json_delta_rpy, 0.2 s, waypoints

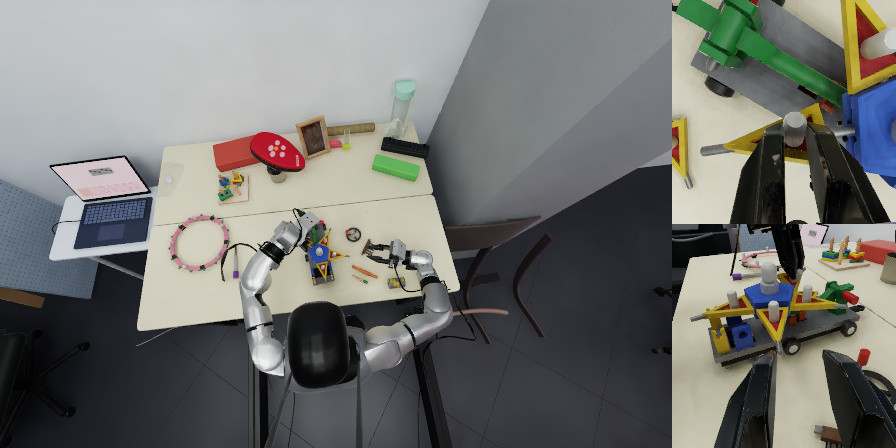R 287 -164 121, 28 95 -13, 96 -29 0, 27. L 360 51 99, 18 -23 -96, -76 -64 1, 12. Camera 45 -41 994, 38 -2 -93, -9 -100 -2

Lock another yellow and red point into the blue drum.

{"right": {"position": {"x": 0.0, "y": 0.2, "z": -0.1}, "grip": 0.32}, "left": {"position": {"x": -8.8, "y": -7.3, "z": -1.2}, "rotation": {"roll": -1.3, "pitch": 1.1, "yaw": -0.1}, "grip": 0.00}}
